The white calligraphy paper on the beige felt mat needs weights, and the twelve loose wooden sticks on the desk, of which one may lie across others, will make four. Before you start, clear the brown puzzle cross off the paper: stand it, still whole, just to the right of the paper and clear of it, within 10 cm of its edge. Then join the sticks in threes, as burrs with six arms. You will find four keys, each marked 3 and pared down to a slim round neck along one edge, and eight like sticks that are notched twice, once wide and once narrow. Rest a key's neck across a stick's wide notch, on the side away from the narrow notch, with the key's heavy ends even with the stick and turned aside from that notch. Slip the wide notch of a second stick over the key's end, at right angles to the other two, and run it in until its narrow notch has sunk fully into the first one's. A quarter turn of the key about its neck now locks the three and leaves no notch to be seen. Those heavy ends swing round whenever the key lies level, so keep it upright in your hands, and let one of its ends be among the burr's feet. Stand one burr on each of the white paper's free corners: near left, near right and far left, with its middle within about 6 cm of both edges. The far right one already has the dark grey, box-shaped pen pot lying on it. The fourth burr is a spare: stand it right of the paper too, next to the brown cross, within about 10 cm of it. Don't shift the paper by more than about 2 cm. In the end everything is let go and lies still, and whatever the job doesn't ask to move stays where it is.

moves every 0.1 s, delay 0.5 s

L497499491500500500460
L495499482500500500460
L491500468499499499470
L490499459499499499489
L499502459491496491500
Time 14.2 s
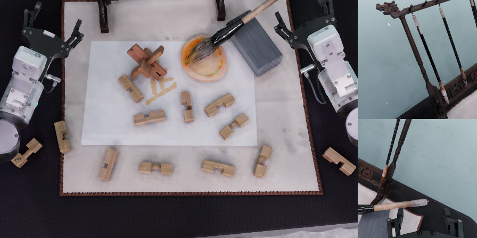C572 R551682366466506594587463533071e597661230 L438682362526506596589537473070e402660223

L508503462483492483500
L521500470481491480500
L528500478480490479500
L533499486481490478500
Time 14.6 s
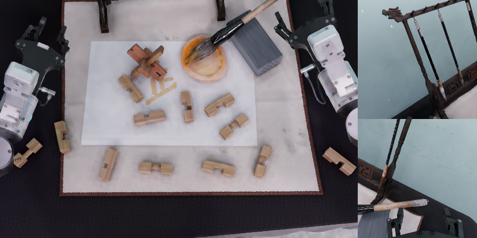C572 R551682366466506594587463533071e597661230 L436680353526506596590536474030e399658216

L534498490481490478500
L534497493481489478500
L534495495482489478500
L533496496483490478500
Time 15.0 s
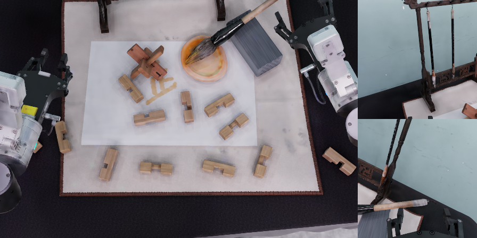C572 R551682366466506594587463533071e597661230 L440682340517525595598508480028e399658205

L531496496484490479500
L530497496483489479500
L531498497483490479500
L531502498487492483500e531500519
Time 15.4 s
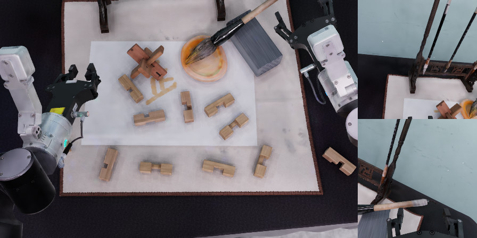C572 R551682366466506594587463533071e597661230 L453685334513549586596474500028e416667206

L530506499489493487500e509499514
L518514501494497495500
L511515506
L504512503e486500502
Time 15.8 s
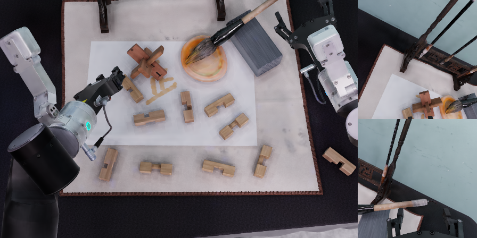C572 R551682366466506594587463533071e597661230 L465685331518565573583450524028e440674213

L501506500e487500502
hold
hold
hold
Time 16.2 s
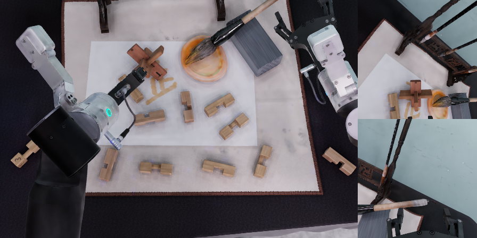C572 R551682366466506594587463533071e597661230 L475688332523571567572441537028e447673218

hold
L500508509499500499500
L500516518
L500517518e482497517
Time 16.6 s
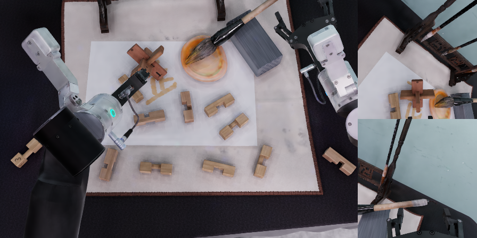C572 R551682366466506594587463533071e597661230 L476691332523571567572442537028e444673219

L502515514e479497516
L502512511
L504510509
L502507507
L502505505e487497509
L501502503500500500472e485497508
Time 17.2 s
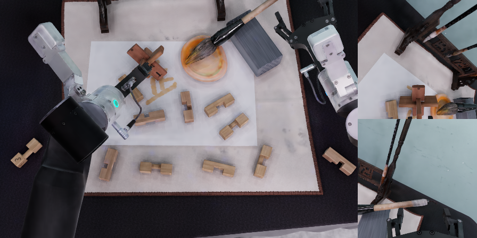C572 R551682366466506594587463533071e597661230 L476696338524571566571441538028e441673223

L499501501500500501472
L500500500500500500484
L500500500500500500492
R503499491 L500491500500500500492
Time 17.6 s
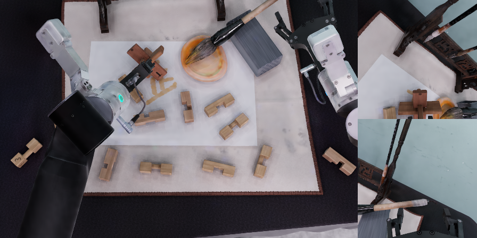C572 R551682366466506594587463533071e597661230 L478700341524571566572441538028e438672226

R507499481 L500483500500500500492
R513500467499499499500 L502466501e496496513
R515501457499498497500 L503455501e495495518
R515503457495490488500 L521456498502508500492
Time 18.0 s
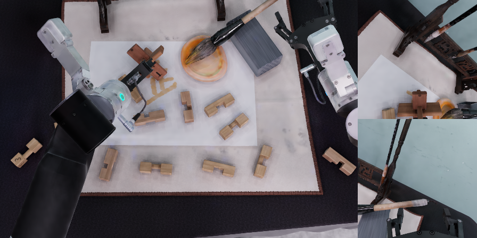C572 R551682366466506594587463533071e597661229 L477700342524571566572441538009e435671228

R512507461491483479500 L541463493501515500492
R513503468491480475500 L556483488501519500492
R510505470491479474500 L563499487502521499492e496492519
R511505472491479474500 L564512484500523500492e494491520
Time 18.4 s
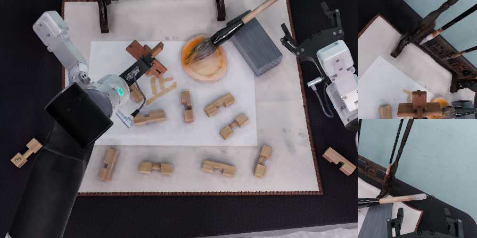C572 R554680357465506594586463534071e603657223 L478692341523572565572442539009e435671230

R511506473491479474500 L559512486500523502492
R511504475491479474500 L562511485500522500492
R510504475491479475500 L564510484500522499492
R509503476492479475500 L559511485500521500492e511485528
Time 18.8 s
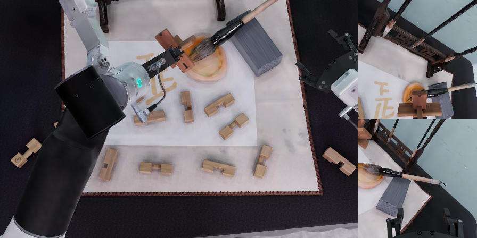C572 R559683340447532578557445561071e618639218 L499682336541571557578440518009e436668239

R508503476492479475500 L555511487500519501492e511482530
R508502477492479476500 L540517491501512501492
R507501478492479477500 L531522493501506501492
R505501479492479477500 L516524496
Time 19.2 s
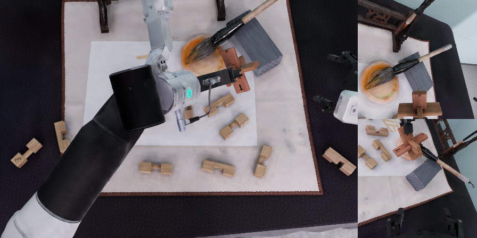C572 R562687329443560556518442580071e625625221 L521686331555571544581441495009e438665246

R504502479492478477500 L507519498e496495506
R502503479493479478500 L500510500e491494508
R502504479493480479500e498481529 L497504501
R502507478494483483500e502466525
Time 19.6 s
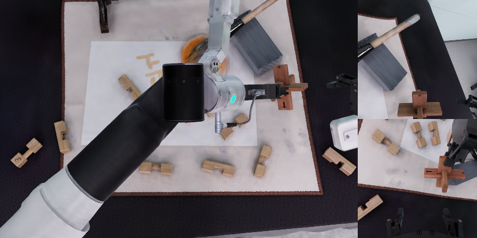C572 R567690317457586529471457586071e626621226 L541693326563571531578441477009e442660254

R512508478495486483500e503465519
R509511488498492490500
R503515497500498497500 Le494494507
R501511499 Le494494507
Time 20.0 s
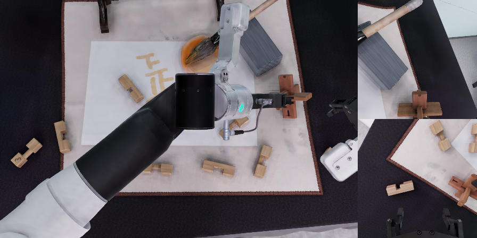C572 R570693307483598507436484575071e623624234 L544699325563572530578442476009e442659256

R500505498
hold
L501500499
L501499499
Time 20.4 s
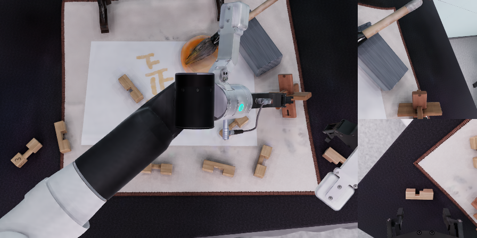C572 R572698299500600500424500565071e623616241 L544699325563572530578442476009e442658257

hold
hold
hold
hold
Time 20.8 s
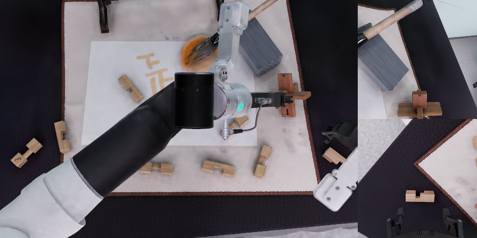C572 R572700299500600500424500565071e623616241 L543699326563572530578442476009e441657258

hold
L500502502
L499504504499500500492
L499506505
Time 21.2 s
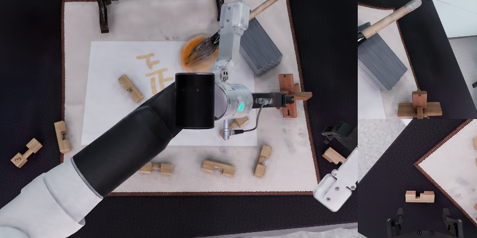C572 R572700299500600500424500565071e623616241 L544699326563572530578442476009e441657258

L500505505
L500505503e497495506
L499506501e496495506
L500500500500500500492
L500500500
hold
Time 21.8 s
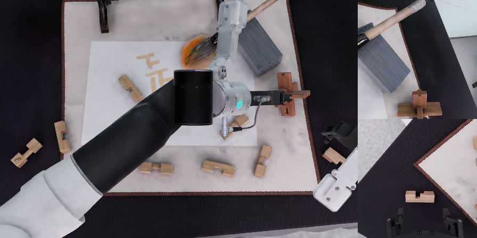C572 R572700299500600500424500565071e623616241 L543700327563572529577441476009e441656259

hold
hold
L500501500500500500520
L500501500500500500520
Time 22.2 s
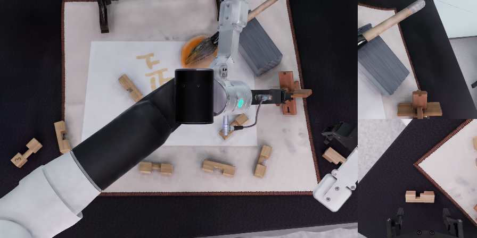C572 R572700299500600500424500565071e623616241 L544700328564571529577441476009e440655260

L500501500500500500515
hold
hold
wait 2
L494494497
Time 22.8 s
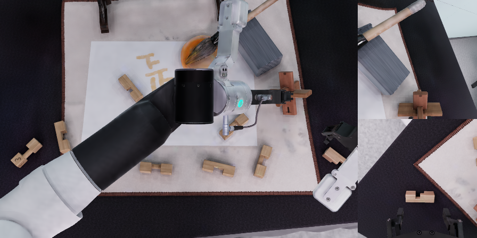C572 R572700299500600500424500565071e623616241 L544700328564571529577441476026e440655260

L488487495
L477482492
L469481489501501500500
L454488485503502502500
L444493483505503504500
L436500482506504506500
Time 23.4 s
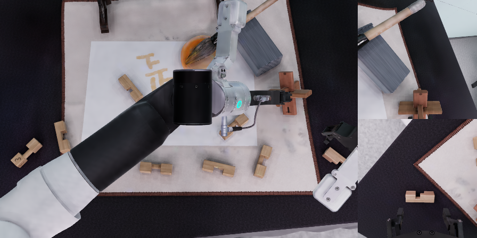C572 R572700299500600500424500565071e623616241 L543699327564571529577441476027e438655260

L435501481508504507500
L434503482508504507500
L435503481508505507500
L433503483508505508500
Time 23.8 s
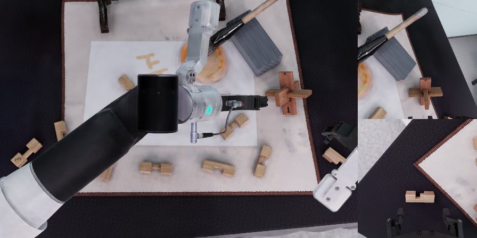C572 R572700299500600500424500565071e623616241 L528693321563572530578443473027e424656255

L433503482508505508500
L433503482508504508500
L433503482507504508500
L435503482507504508500
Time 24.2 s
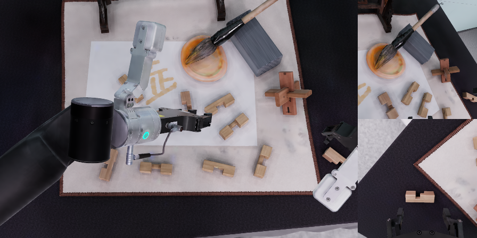C572 R572700299500600500424500565071e623616241 L502693314559573534580454462027e402650244

L436504484507504508500
L437504482507505508500
L436504482507504508500
L434506480506504508500
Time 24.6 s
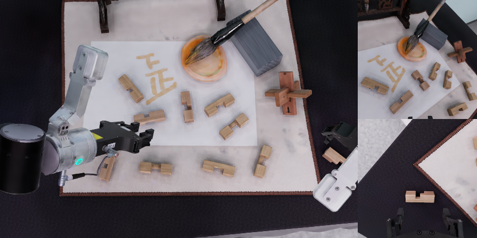C572 R572700299500600500424500565071e623616241 L476694307554574539581467451027e383636229

L432506480506504508500
L432506482505503508500
L436506482504503507500
L446508485503502505500
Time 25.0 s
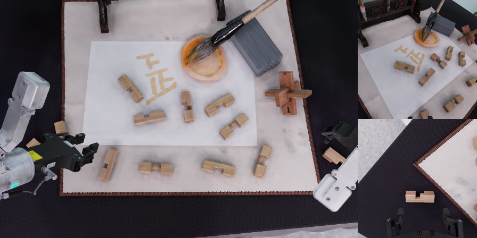C572 R572700299500600500424500565071e623616241 L451694301550574545579482442027e373613217

L453511488501500503500
L474516495
L490520501
L502513502
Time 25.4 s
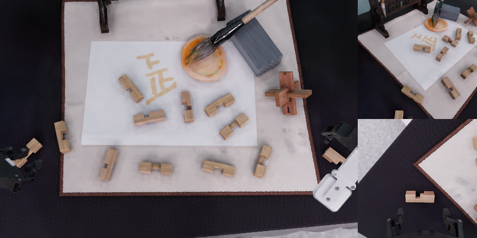C572 R572700299500600500424500565071e623616241 L425695294546574549576495436027e372592211

L501505501
L499500501
hold
hold
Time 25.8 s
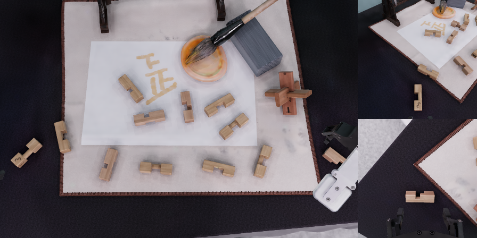C572 R572700299500600500424500565071e623616241 L410700291544574550576499435027e373588210

R501510496501500499500 L501508505
R502520493503501498500 L503516510500502499500
R501523492 L508517512
R501521495 L509514513
R500518498 L509511511
R500515498e498499506 L507509509
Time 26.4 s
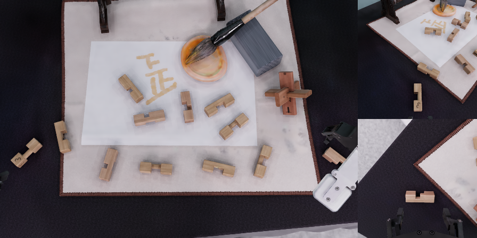C572 R572701299501600501424500565071e623616241 L411703291544574550576499435027e372592211

R500510499e499496506 L505506507
R501505503 L504504505
R500502503500500500460 L502501504501500500472
R500500501500500500460 L501500502500500500472
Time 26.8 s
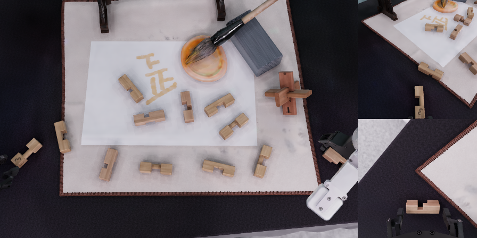C572 R573709298502600503424500565071e623618241 L413710295546574549575498433027e371601212

R500499501500500500460 L500499502500500500484
R500499501500500500460 L500499502500500500484
R500490501500500500460 L501491501500500500484
R500482501 L501482501
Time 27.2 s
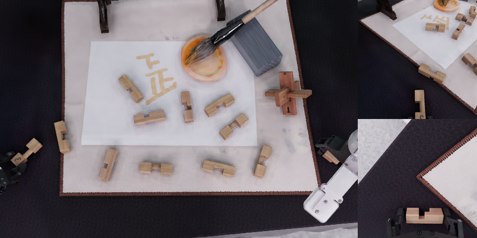C572 R573714297502600502424500565066e622618242 L415712297546574549575498433022e371605213

R492471504501502503490 L506471504503503502490
R485465506500503505490e502485502 L512465507505506505490
R474468511499508513490e501487503 L521469510510513510490
R466473515498513521490 L526474513514519514490
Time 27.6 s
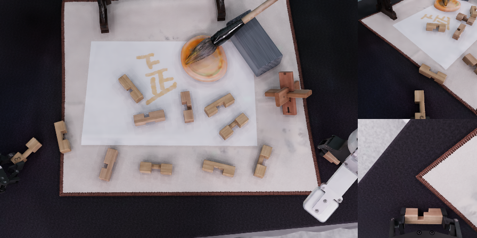C572 R573713297502600502424501566061e622617243 L415712298546574549575498434017e371605213

R465478516497516524490 L529479513515522515490
R466482515497517525490 L529482514516523516490
R466484513496517526490 L529484513517523516490
R467485511495517525490 L529483512517523516490
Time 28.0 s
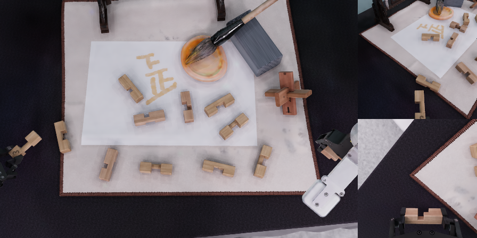C572 R567703297494600499427496569061e623614242 L418701299545574550570506429017e371599212

R466486511496517525490 L529484512516523516490
R465486510496517526490 L530483512516523516490
R466487509495516526490 L529483513517523515490
R466487509495516525490 L529483512517523515490
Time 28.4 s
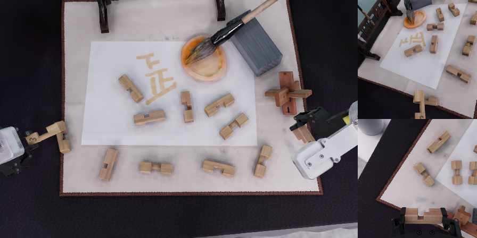C572 R550693303458591500450477584061e624613241 L429694304543574552538538415017e371600212

R465487508495516525490 L529484512516523516490
R463486507495516526490 L530483512516523516490
R462486507495516527490 L530482513517523516490
R462486506494515527490 L529483512517523516490
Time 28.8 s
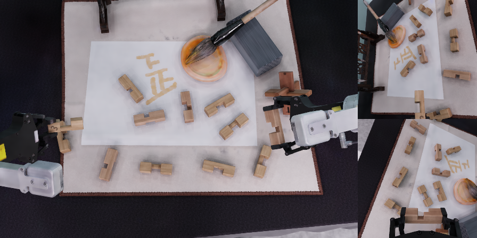C572 R535686308427568510484470594061e624615239 L439688309543572555495562422017e372606215

R463488505494514525490 L529484511516523516490
R464488505495514523490 L529484511516523516490
R466488504496510518490 L529483512516523516490
R467488504497507514490 L528484512516523516490
